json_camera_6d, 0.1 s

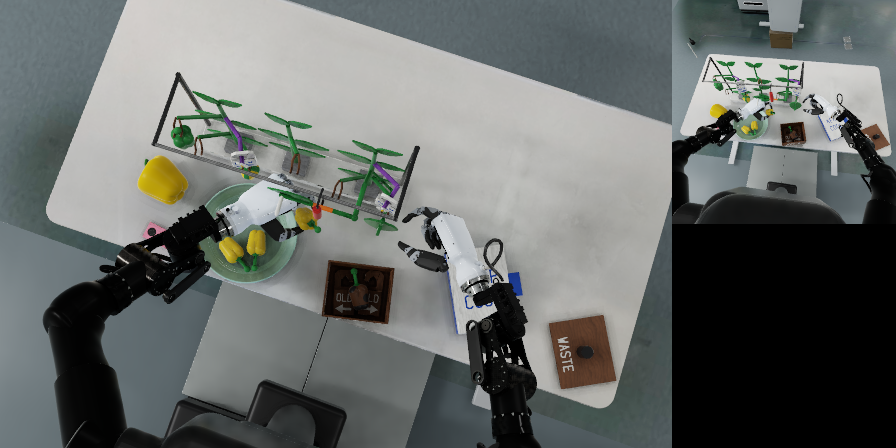R 125 17 1433, -95 -19 26, 23 -97 13, 36, tips -27 114 187, -32 173 207, -38 125 157, -59 130 148, -79 136 140. L -56 -8 1501, 70 36 62, 57 -80 -17, 38, tips 9 110 197, 11 183 203, 23 127 151, 45 133 146, 66 138 140. Camera 1560, 0 -13 -99
{"right": {"position": [0.125, 0.017, 1.433], "rotation": [-0.229, -0.180, -0.957, 0.227, -0.966, 0.127], "gripper": 0.036, "thumb": [-0.027, 0.114, 0.187], "index": [-0.032, 0.173, 0.207], "middle": [-0.038, 0.125, 0.157], "ring": [-0.059, 0.130, 0.148], "little": [-0.079, 0.136, 0.140]}, "left": {"position": [-0.056, -0.008, 1.501], "rotation": [-0.433, -0.473, 0.767, 0.570, -0.803, -0.174], "gripper": 0.038, "thumb": [0.009, 0.110, 0.197], "index": [0.011, 0.183, 0.203], "middle": [0.023, 0.127, 0.151], "ring": [0.045, 0.133, 0.146], "little": [0.066, 0.138, 0.140]}}

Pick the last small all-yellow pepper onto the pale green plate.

{"right": {"position": [0.125, 0.017, 1.433], "rotation": [-0.230, -0.180, -0.957, 0.227, -0.966, 0.127], "gripper": 0.042, "thumb": [-0.027, 0.115, 0.186], "index": [-0.032, 0.173, 0.207], "middle": [-0.038, 0.125, 0.157], "ring": [-0.059, 0.130, 0.148], "little": [-0.079, 0.136, 0.140]}, "left": {"position": [-0.056, -0.008, 1.500], "rotation": [-0.428, -0.497, 0.755, 0.593, -0.785, -0.180], "gripper": 0.020, "thumb": [0.009, 0.110, 0.197], "index": [0.011, 0.183, 0.203], "middle": [0.023, 0.127, 0.151], "ring": [0.045, 0.133, 0.146], "little": [0.066, 0.138, 0.140]}}
